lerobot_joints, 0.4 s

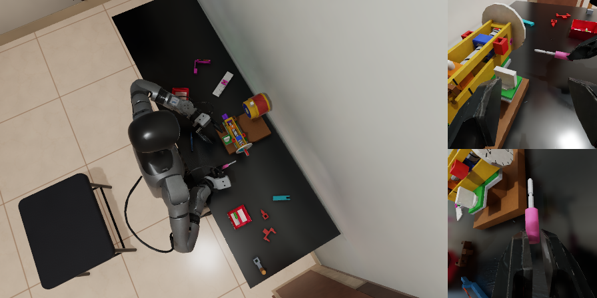R joints 14 -54 43 -41 74 -12 -25, 191 -87 62, 76 42 -50, 0 -77 -64, 12. L joints -16 74 -41 -28 -47 -2 -17, 223 38 111, 37 -88 -30, -92 -39 0, 60. Camera 87 -322 1257, 12 25 -96, 90 -44 0
{"right_j1.pos": 13.6, "right_j2.pos": -53.8, "right_j3.pos": 42.9, "right_j4.pos": -40.6, "right_j5.pos": 73.9, "right_j6.pos": -12.1, "right_j7.pos": -24.6, "right_grip.pos": 14, "left_j1.pos": -15.8, "left_j2.pos": 73.7, "left_j3.pos": -40.7, "left_j4.pos": -28.5, "left_j5.pos": -47.2, "left_j6.pos": -2.0, "left_j7.pos": -16.5, "left_grip.pos": 75}

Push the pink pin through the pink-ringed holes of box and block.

{"right_j1.pos": 8.9, "right_j2.pos": -49.6, "right_j3.pos": 44.1, "right_j4.pos": -43.0, "right_j5.pos": 74.6, "right_j6.pos": -9.9, "right_j7.pos": -28.7, "right_grip.pos": 0, "left_j1.pos": -15.8, "left_j2.pos": 73.7, "left_j3.pos": -40.7, "left_j4.pos": -28.5, "left_j5.pos": -47.2, "left_j6.pos": -2.0, "left_j7.pos": -16.5, "left_grip.pos": 75}
